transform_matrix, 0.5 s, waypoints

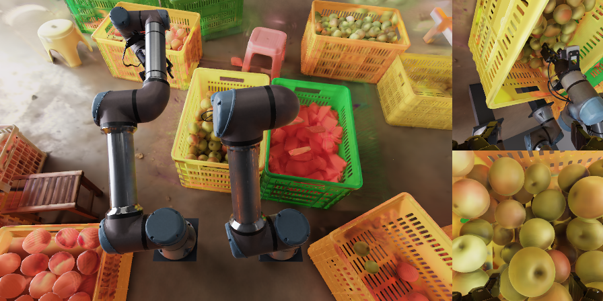R 521 -21 210, -4 -21 -98, 16 96 -21, 81. L 627 286 498, -67 -55 -49, 36 -82 44, 87. Camera -187 24 1305, 51 -1 -86, 0 -100 2
right matrix: -0.986 0.161 -0.039 0.521 0.165 0.965 -0.206 -0.021 0.005 -0.209 -0.978 0.210; gripper: 0.081
left matrix: 0.648 0.357 -0.673 0.627 -0.120 -0.825 -0.553 0.286 -0.752 0.439 -0.492 0.498; gripper: 0.087

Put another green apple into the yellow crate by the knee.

right matrix: -0.986 0.161 -0.039 0.522 0.165 0.965 -0.206 -0.034 0.005 -0.209 -0.978 0.161
left matrix: 0.647 0.359 -0.673 0.627 -0.119 -0.824 -0.554 0.287 -0.753 0.439 -0.490 0.498; gripper: 0.088
